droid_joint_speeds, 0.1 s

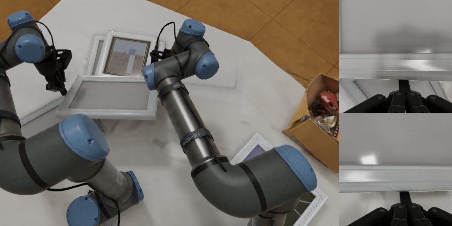R joints -52 -118 -76 -91 119 -66, 491 125 193, -47 23 -85, 88 22 -42, 0. L joints -44 -104 -91 -101 94 118, 395 496 193, -36 -28 -89, -88 -22 42, 1. Camera 125 -14 1148, 30 9 -95, 28 -96 0

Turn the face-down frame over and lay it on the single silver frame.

[0.13, 0.18, -0.26, 0.47, -0.17, 0.09, 1.00, 0.22, 0.30, -0.34, 0.40, -0.15, 0.20, 0.99]
